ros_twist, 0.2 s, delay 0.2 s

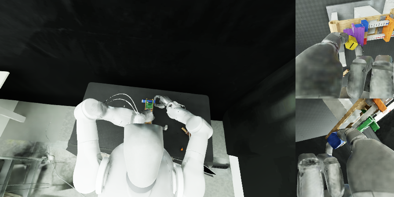R 559 -48 112, 4 70 -71, -100 7 2, 21, tips -40 -83 194, -39 -112 195, -21 -77 97, -3 -80 91, 17 -87 79. L 389 -3 144, 21 12 -97, 66 -75 5, 23, tips -43 84 193, -41 113 193, -20 80 100, 0 82 92, 19 85 84. Camera 52 -12 1242, 43 2 -90, 10 -99 2

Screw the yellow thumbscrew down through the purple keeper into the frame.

right_twist: {linear: {x: 0.000, y: 0.000, z: 0.000}, angular: {x: 0.00, y: 0.00, z: 0.00}}
right_gripper: {position: 0.000}
right_thumb: {thumb_x: 0.000, thumb_y: 0.000, thumb_z: 0.000}
right_index: {index_x: 0.000, index_y: 0.000, index_z: 0.000}
right_middle: {middle_x: 0.000, middle_y: 0.000, middle_z: 0.000}
right_ring: {ring_x: 0.000, ring_y: 0.000, ring_z: 0.000}
right_little: {little_x: 0.000, little_y: 0.000, little_z: 0.000}
left_twist: {linear: {x: -0.003, y: 0.000, z: -0.001}, angular: {x: 0.01, y: 0.02, z: 0.04}}
left_gripper: {position: 0.025}
left_thumb: {thumb_x: 0.000, thumb_y: 0.000, thumb_z: 0.000}
left_index: {index_x: 0.000, index_y: 0.000, index_z: 0.000}
left_middle: {middle_x: 0.000, middle_y: 0.000, middle_z: 0.000}
left_ring: {ring_x: 0.000, ring_y: 0.000, ring_z: 0.000}
left_little: {little_x: 0.000, little_y: 0.000, little_z: 0.000}
